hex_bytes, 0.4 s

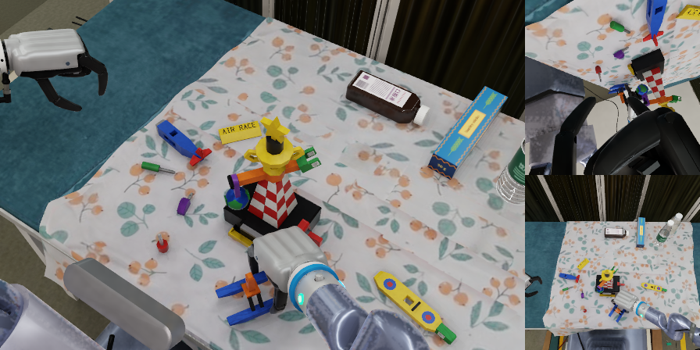R 3 776 329, -45 86 -25, -37 7 93, 61, tips -37 56 130, -37 135 138, -33 84 80, -50 84 71, -68 90 65. L -283 656 609, 55 66 -51, 81 -25 53, 34, tips 46 62 130, 50 119 136, 39 83 80, 54 84 68, 70 91 59. Camera 822, 0 82 57, 100 0 0

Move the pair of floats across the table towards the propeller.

6F16D076FA5D7C1320D8B80080080080080080080080080080080080080080080080080080080080080093B800800800800800800800800800800800800800800800
